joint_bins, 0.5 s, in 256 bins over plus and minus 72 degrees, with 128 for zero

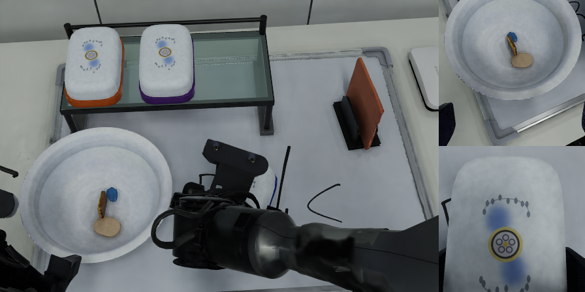R joints 62 118 -76 -38 56 105, 297 -22 70, 47 -19 -86, -39 -92 -1, 83. L joints -23 53 -33 2 40 -3, 214 215 179, 51 -21 -83, -38 -93 0, 100. Camera 2 7 729, 52 -2 -85, -5 -100 -1

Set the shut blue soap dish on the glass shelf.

108 130 101 137 130 78 199 128 128 128 128 128 128 255
